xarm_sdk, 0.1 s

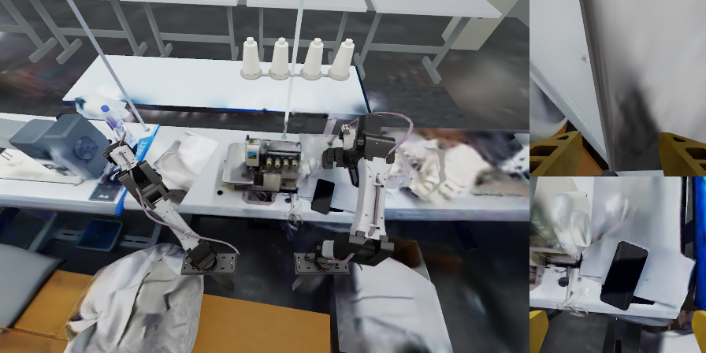R 272 -259 310, 48 1 -88, 1 -100 0, 94. L 315 501 46, -8 -19 -98, 91 -41 0, 49. Camera -190 21 929, 54 -2 -84, -1 -100 2
right.set_servo_cartesian([271.7, -259.1, 310.4, -179.8, -28.6, 0.8])
right.set_gripper_position(850)
left.set_servo_cartesian([315.2, 501.3, 45.7, 179.8, 12.1, 65.5])
left.set_gripper_position(441)

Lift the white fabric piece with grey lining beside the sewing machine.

left.set_servo_cartesian([317.0, 511.5, 40.8, 180.1, 11.0, 67.1])
left.set_gripper_position(436)
